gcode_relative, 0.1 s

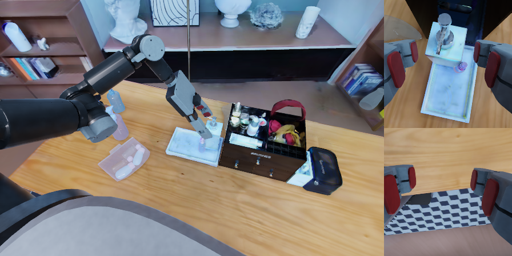R 334 -436 281, -2 -1 -100, -5 -100 1, 104. L 561 203 159, 19 -50 -85, -94 -35 -1, 106. Base. Head 27 52. Camera 73 36 790, 55 28 -79, 45 -89 -1

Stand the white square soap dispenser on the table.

T1 G91 G1 X0.0 Y0.0 Z0.0 A0.0 B0.0 C0.0 S104.7
T2 G91 G1 X0.6 Y-0.3 Z-2.7
